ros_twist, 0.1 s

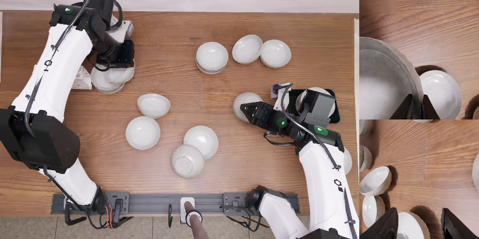R 279 -212 150, 53 58 -61, 3 -74 -67, 39. L 412 146 180, 17 -28 -95, -13 -96 26, 10. Camera 59 -4 785, 28 -1 -96, 1 -100 1

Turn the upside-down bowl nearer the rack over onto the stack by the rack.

right_twist: {linear: {x: -0.076, y: -0.122, z: -0.019}, angular: {x: -0.55, y: 0.02, z: -0.18}}
right_gripper: {position: 0.038}
left_twist: {linear: {x: -0.002, y: 0.055, z: -0.048}, angular: {x: 0.66, y: -0.15, z: -0.02}}
left_gripper: {position: 0.000}
